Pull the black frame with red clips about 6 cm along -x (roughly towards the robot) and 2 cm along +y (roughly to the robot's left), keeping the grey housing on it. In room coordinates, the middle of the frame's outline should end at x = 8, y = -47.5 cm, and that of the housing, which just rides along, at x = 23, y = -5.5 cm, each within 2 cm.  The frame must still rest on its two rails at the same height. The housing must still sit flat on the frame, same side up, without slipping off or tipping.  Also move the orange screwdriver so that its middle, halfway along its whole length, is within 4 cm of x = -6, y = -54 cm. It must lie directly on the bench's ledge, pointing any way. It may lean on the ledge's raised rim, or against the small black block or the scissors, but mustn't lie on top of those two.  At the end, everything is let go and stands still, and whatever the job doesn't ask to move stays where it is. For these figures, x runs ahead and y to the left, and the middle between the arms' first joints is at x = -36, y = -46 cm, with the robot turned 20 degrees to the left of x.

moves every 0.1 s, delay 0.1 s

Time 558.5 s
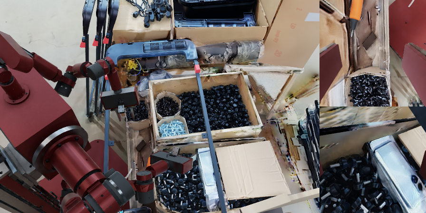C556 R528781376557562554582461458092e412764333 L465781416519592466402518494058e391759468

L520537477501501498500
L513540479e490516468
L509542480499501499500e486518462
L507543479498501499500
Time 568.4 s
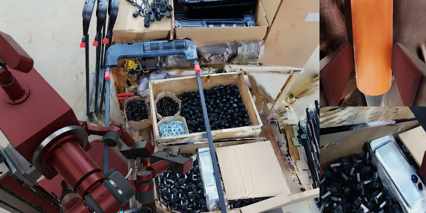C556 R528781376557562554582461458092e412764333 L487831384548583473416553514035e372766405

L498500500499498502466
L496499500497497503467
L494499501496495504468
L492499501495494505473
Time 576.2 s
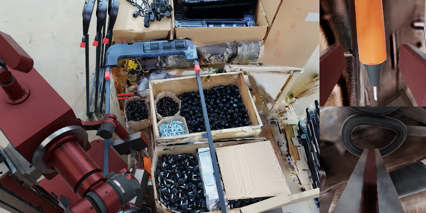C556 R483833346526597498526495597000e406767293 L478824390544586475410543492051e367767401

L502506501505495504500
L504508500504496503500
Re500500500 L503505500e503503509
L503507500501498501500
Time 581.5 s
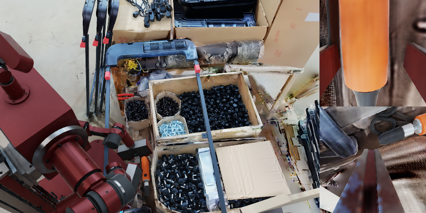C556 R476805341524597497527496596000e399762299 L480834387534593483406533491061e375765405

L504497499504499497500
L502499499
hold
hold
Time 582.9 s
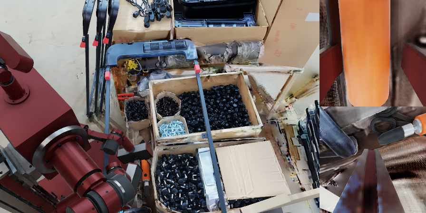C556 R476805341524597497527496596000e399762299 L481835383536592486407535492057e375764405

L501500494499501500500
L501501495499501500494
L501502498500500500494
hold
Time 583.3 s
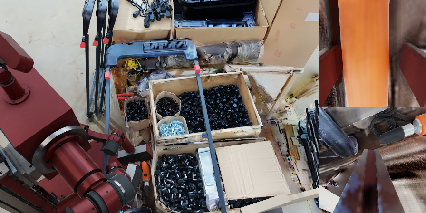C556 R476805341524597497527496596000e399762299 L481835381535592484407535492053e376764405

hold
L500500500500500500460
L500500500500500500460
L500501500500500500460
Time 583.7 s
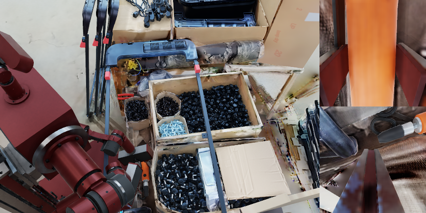C556 R476805341524597497527496596000e399762299 L481835381536592485407535492041e376764405

L500500500500500500460
L500500500500500500460
hold
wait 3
L500496500498501500490
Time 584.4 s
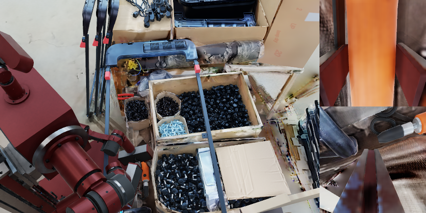C556 R476805341524597497527496596000e399762299 L481835381536592485407535492041e376764405

L499493500497502500490
L498490501496502500462
L498487503496503500464
L498488503497503500465
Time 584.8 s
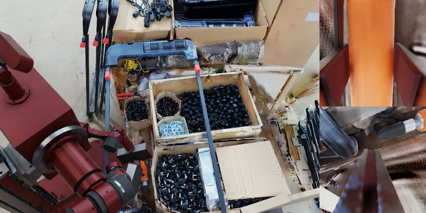C556 R476805341524597497527496596000e399762299 L479833382534592479406533494036e375765405

L499490503498502499465
L499495502499501499465
hold
hold
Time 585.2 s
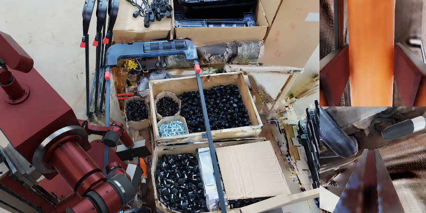C556 R476805341524597497527496596000e399762299 L479830383534591477406534495036e374765406

hold
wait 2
L500499501499502501490
L499499502499503501490
L499499504499505501490
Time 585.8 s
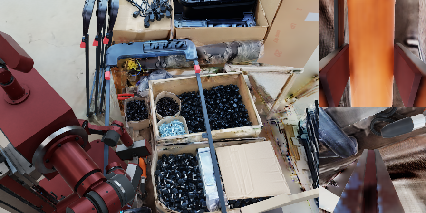C556 R476805341524597497527496596000e399762299 L479830383533591475406533496036e375765407

L497499504498508502490
L497499505498509502490
L497498505498509501490
L497499505498508501490
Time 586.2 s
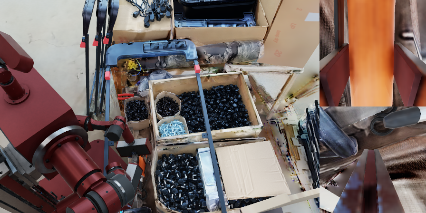C556 R476805341524597497527496596000e399762299 L477829385528591469405531508036e378766411

L497499505499508502490
L497499505499509502490
L497498505498509502490
L497498506498509502490
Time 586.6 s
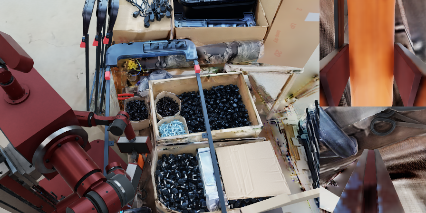C556 R476805341524597497527496596000e399762299 L476829387522591465406529517036e380765415

L498499506498509501490
L498500505498507501490
L498501504499506502490
L498503503499506501490
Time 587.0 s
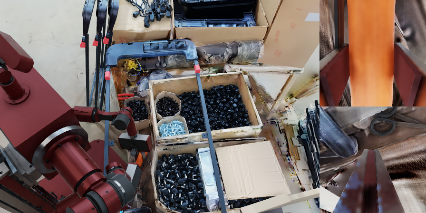C556 R476805341524597497527496596000e399762299 L475829389516590460408528527036e384764419

L499505503499505501490
L499508502
L500509501
L499507500
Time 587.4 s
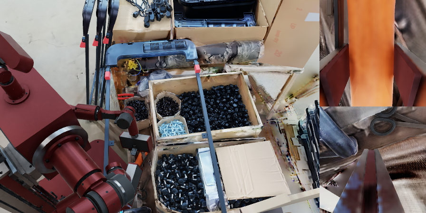C556 R476805341524597497527496596000e399762299 L475832390513590459409527531036e386764422

L499504500
L500502500
hold
hold
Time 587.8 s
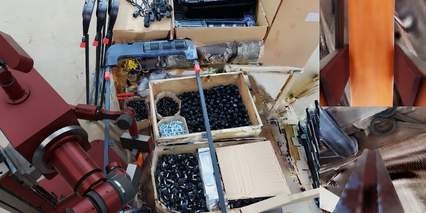C556 R476805341524597497527496596000e399762299 L476833389514590459409528531036e386764422

hold
L499500500499501500516
L499500500500501500516
L500500500500500500511
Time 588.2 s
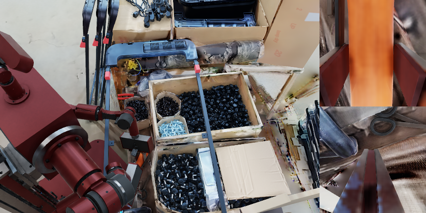C556 R476805341524597497527496596000e399762299 L476832389513590458410528532047e386763422

hold
hold
hold
R500500500500500500540 L499493503
R500500500500500500540 L497486507
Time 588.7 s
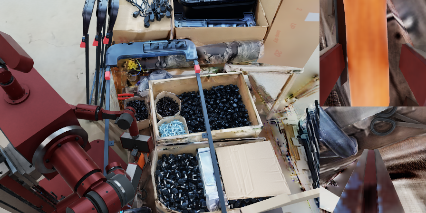C556 R476805341524597497527496596009e399762299 L476832389514590458410529532053e386764422

R500500500500500500540 L497477510
R501500500500500500530 L496472512
R500500500500500500516 L498466515500498499500
L499463516501496498500
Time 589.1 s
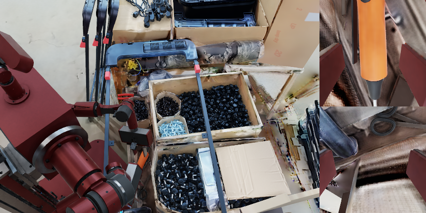C556 R476805341524597497527496596068e399762299 L475821394515590458410529531052e386764422

L500460518501495498500
L501459521501494498500
L500462526501493497500
L499465530501493497500
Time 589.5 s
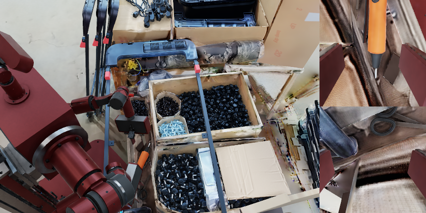C556 R476805341524597497527496596070e399762299 L474805403520590461408531524052e385764422

L499475524501495498500
L499484517500497499500
L499493508
L500498502
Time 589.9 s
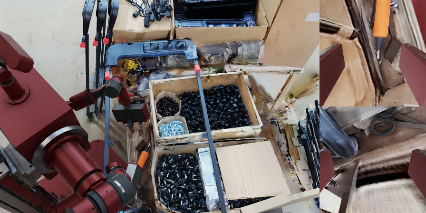C556 R476805341524597497527496596070e399762299 L474795412525589463408534519052e386764423

hold
hold
R499499501500500502500
R499499503500500503500
R499498505500500504500
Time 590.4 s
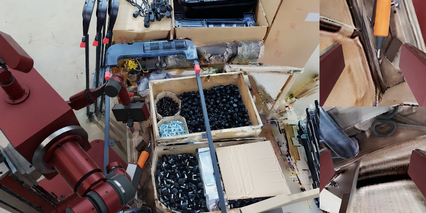C556 R475805341522597497527497596070e400762300 L474795412525589463408534519052e386764423

R498497505500500506500
R498497506500500506500
R498497506500500506500
R498497506499500507500
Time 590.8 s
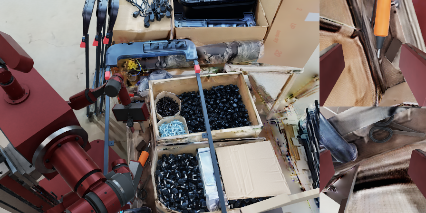C556 R474804343514599497527499596070e404765308 L474795412525589463408534519052e386764423

R498497506499501506500e523514514
R498497506500501506500e525515508
R499497505500500506500
R499497506500500506500
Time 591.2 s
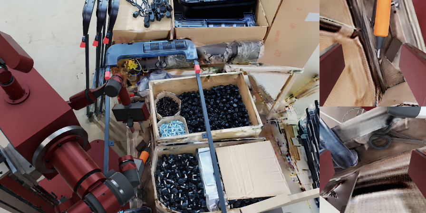C556 R473803345503600496528503596070e413770314 L474795412525589463408534519052e386764423

R498497506500500506500
R498497505500500505500e524512504
R499498504500500504500e525513499
hold
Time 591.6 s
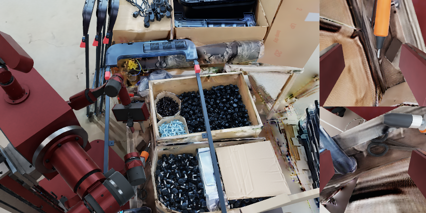C556 R473802347495600495528506596070e419773318 L474795412525589463408534519052e386764423

hold
hold
hold
Re491494509
Re481486518
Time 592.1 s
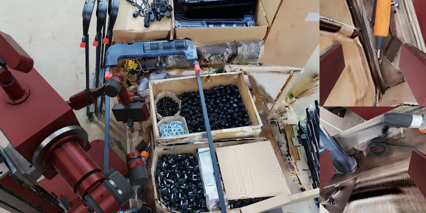C556 R473802347495600495527506596070e421774319 L474795412525589463408534519052e386764423

Re478482522
Re483485518
hold
hold
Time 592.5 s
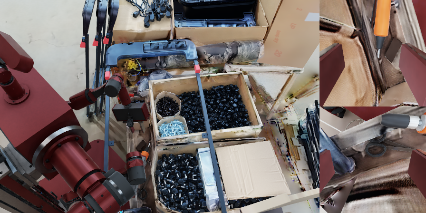C556 R473802348495600496528505596070e415769324 L474795412525589463408534519052e386764423

hold
hold
hold
hold
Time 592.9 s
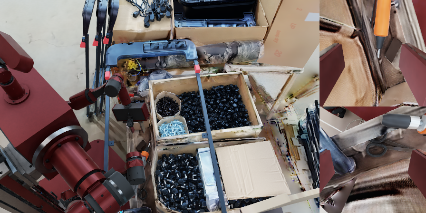C556 R473802348495600496527506596070e414768325 L474795412525589463408534519052e386764423

hold
hold
hold
hold
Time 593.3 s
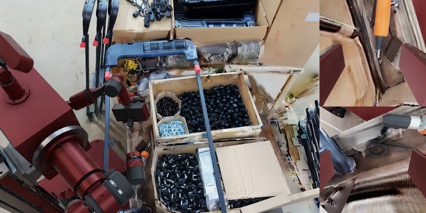C556 R473802348495600495527506596070e414768326 L474795412525589463408534519052e386764423

hold
hold
hold
hold
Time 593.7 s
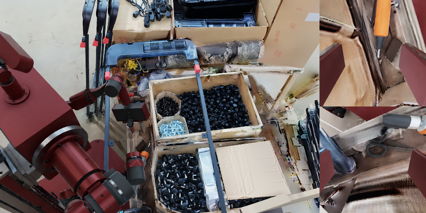C556 R473802348495600495527506596070e414768326 L474795412525589463408534519052e386764423

hold
hold
hold
hold
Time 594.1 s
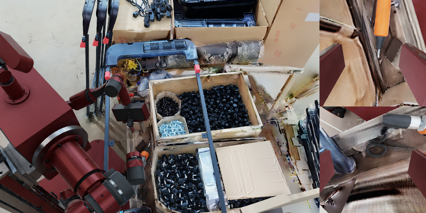C556 R473802348495600495527506596070e414768326 L474795412525589463408534519052e386764423

hold
hold
hold
hold
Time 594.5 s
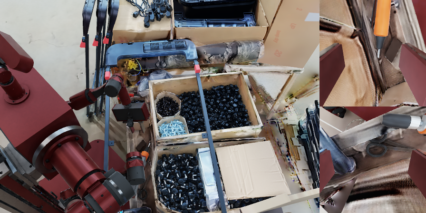C556 R473802348495600495527506596070e414768326 L474795412525589463408534519052e386764423

done
